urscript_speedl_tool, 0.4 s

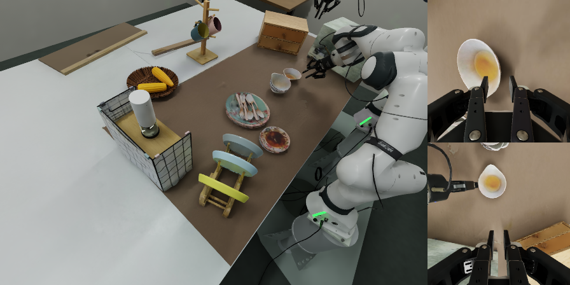R 608 375 1148, 0 100 0, -79 0 61, 17. L 648 650 1030, -46 83 30, 70 55 -46, 34. Camera 723, 9 81 58, 99 -11 0

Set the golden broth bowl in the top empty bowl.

speedl(in_tool([0.000, 0.000, 0.000, 0.00, 0.00, 0.00]), a=5) # right
rq_move(208) # right
speedl(in_tool([0.000, 0.000, 0.075, 0.00, 0.00, 0.00]), a=5) # left
rq_move(157) # left
